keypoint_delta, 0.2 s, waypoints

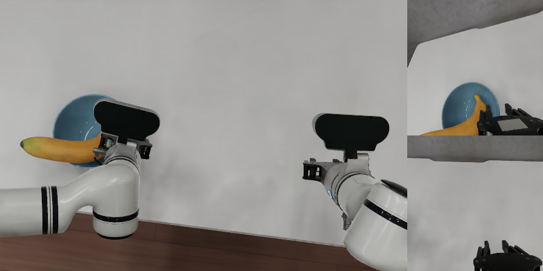R 200 914 245, 1 91 42, 100 0 -4, 31. L -139 989 317, -9 83 54, 96 21 -17, 35. Camera 1091, 0 95 31, 100 0 0

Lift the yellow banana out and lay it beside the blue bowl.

R500500500496500500505500500 L469480505526510472525510500
